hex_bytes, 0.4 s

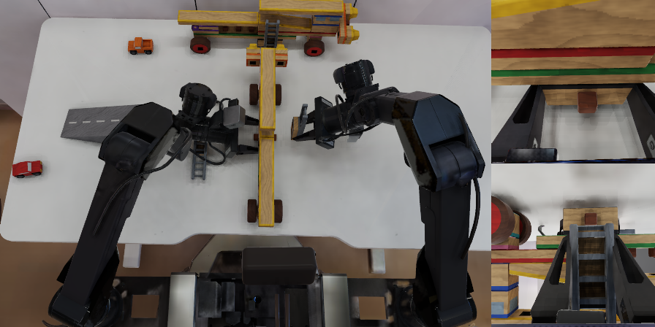R 122 894 380, -72 69 3, -2 1 -100, 31. L 41 927 378, 95 32 -1, -1 0 -100, 63. Camera 954, 0 95 32, 100 0 0

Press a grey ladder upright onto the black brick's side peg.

7FB7FF87D7F37D380FFFF800800800800800800C53
